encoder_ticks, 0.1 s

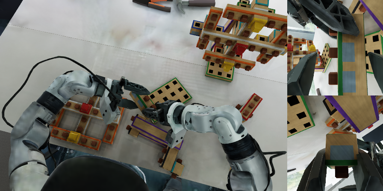R joints -56 -45 29 -5 -76 -69 10, 281 -3 112, 19 73 -65, -67 58 46, 31. L joints -54 48 -38 25 6 -59 -43, 301 26 123, 9 -91 -39, -31 35 -89, 67. Camera 90 -33 687, 37 9 -92, 24 -97 0
1408,1531,2377,1993,1178,1265,2164,31,1436,2593,1618,2333,2115,1376,1558,67

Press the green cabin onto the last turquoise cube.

1408,1532,2374,1994,1177,1268,2159,0,1435,2593,1615,2333,2113,1377,1556,67
